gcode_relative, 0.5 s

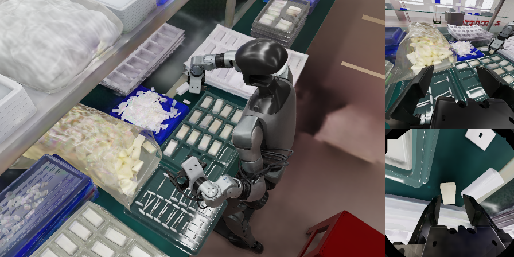R 381 -178 28, 15 -18 -97, 90 44 6, 42. L 153 286 177, 91 -33 -25, -33 -94 5, 82. Camera -164 703 1070, 32 -51 -80, -84 -54 0

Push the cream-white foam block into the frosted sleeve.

T1 G91 G1 X-3.2 Y4.2 Z21.3 A1.1 B-0.7 C0.5 S43.9
